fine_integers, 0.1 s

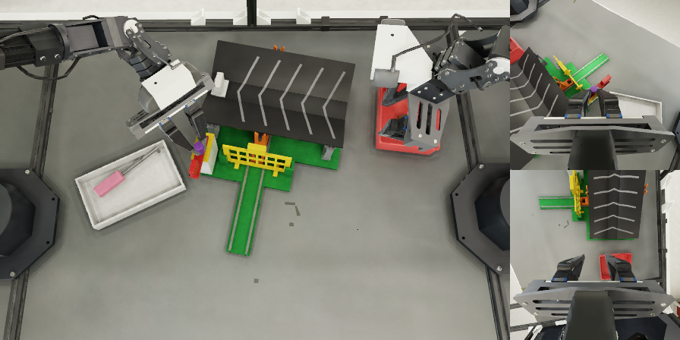R 127 -207 184, 7 33 -94, 98 -21 0, 49. L 111 97 112, -58 -44 -69, -61 79 1, 15. Camera -146 -1 780, 30 0 -95, -1 -100 0
12655,-20686,18420,-22539,-18204,-4000,4906,11096,9731,11241,7699,-22259,3124,1468

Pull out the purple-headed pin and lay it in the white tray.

12670,-20693,18416,-22533,-18219,-3993,5044,11079,9735,12023,7699,-22259,3124,0
